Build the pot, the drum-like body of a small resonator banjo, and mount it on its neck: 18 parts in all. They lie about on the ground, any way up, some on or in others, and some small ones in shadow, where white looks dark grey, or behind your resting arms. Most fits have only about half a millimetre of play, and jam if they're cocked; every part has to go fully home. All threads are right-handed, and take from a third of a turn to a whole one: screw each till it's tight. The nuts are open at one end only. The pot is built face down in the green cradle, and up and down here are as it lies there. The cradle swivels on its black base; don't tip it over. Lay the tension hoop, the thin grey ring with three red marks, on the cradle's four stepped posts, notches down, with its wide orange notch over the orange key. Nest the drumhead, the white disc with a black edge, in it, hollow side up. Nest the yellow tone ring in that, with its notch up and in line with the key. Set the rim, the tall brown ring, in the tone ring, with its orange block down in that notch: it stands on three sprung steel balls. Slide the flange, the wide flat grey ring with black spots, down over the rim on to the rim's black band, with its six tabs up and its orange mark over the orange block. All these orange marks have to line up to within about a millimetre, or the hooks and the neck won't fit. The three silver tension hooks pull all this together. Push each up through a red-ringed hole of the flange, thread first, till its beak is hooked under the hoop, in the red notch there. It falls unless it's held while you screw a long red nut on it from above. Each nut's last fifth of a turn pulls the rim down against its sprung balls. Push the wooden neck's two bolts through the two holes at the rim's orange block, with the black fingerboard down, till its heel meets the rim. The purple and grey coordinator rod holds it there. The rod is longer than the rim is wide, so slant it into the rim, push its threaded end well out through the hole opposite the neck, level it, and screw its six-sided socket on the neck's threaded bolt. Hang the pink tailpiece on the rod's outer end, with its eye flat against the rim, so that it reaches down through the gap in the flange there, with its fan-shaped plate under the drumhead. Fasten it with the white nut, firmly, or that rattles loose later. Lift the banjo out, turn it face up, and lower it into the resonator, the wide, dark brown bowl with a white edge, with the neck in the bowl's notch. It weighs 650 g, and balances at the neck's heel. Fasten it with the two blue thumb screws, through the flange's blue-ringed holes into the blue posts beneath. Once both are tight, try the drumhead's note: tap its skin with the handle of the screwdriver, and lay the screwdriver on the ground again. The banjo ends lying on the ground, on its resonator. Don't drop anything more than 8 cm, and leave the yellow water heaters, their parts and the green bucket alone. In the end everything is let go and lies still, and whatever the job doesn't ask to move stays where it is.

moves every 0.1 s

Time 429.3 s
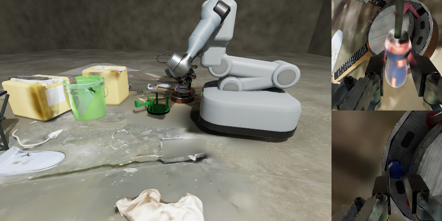C524 R561629683508600494436500423017e612484696 L535599623526558577548562438026e521535476

R498501502501525501500e498496501
R499501502501525501500
R499501502500524500500
R499501502500524500500
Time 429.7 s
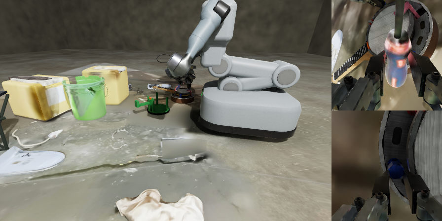C524 R561629683505600492413500451017e612483696 L535599623526558577548562438026e521535476

R500501502501525500500
R500501501501525500500
R500501501500524500500
R500501501500524500500
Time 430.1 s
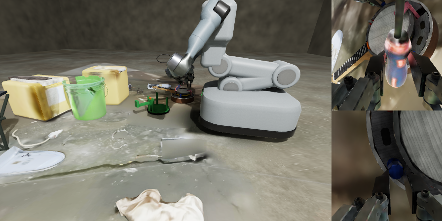C524 R561629683502600491401500485017e612481696 L535599623526558577548562438026e521535476

R500501501500525500500
R501501501501525500500
R501501501501525500500
R501501500500524500500
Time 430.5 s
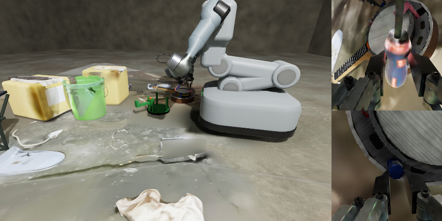C524 R561629684499600491402501522017e612479696 L535599623526558577548562438026e521535476

R500501500500524500500
R501501500500524500500
R501501500500524501500
R501501500501524500500
